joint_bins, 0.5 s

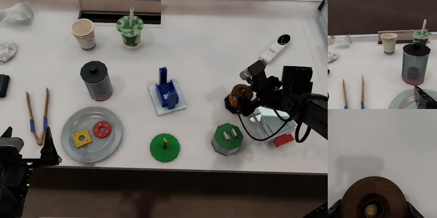R joints -4 98 55 -7 -28 -30, 420 -257 69, 57 42 -71, 59 -81 0, 64. L joints -3 2 1 0 -4 1, 245 307 163, 100 2 -4, 2 -100 -1, 88. Camera 8 -6 737, 47 -1 -88, 1 -100 2

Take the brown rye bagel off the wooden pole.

128 113 147 94 129 129 171 128 128 128 128 128 128 255
